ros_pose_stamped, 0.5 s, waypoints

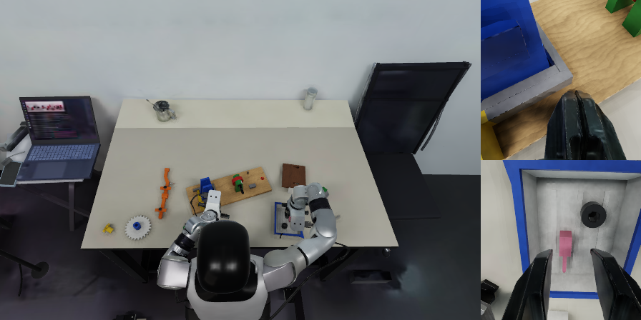R 260 -240 56, -1 0 -100, 6 100 0, 29. L 333 46 24, 76 -18 -62, -22 -98 2, 0. Camera -180 -18 1068, 57 -2 -82, 0 -100 2
right_pose: {position: {x: 0.2600, y: -0.2401, z: 0.0556}, orientation: {x: -0.028, y: -1.000, z: -0.002, w: 0.005}}
right_gripper: {position: 0.0288}
left_pose: {position: {x: 0.3332, y: 0.0462, z: 0.0239}, orientation: {x: 0.895, y: -0.097, z: 0.432, w: 0.056}}
left_gripper: {position: 0.0000}

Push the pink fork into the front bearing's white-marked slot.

right_pose: {position: {x: 0.2695, y: -0.2460, z: 0.0282}, orientation: {x: -0.041, y: -0.999, z: -0.003, w: -0.001}}
right_gripper: {position: 0.0301}
left_pose: {position: {x: 0.3251, y: 0.0485, z: 0.0113}, orientation: {x: 0.906, y: -0.103, z: 0.408, w: 0.047}}
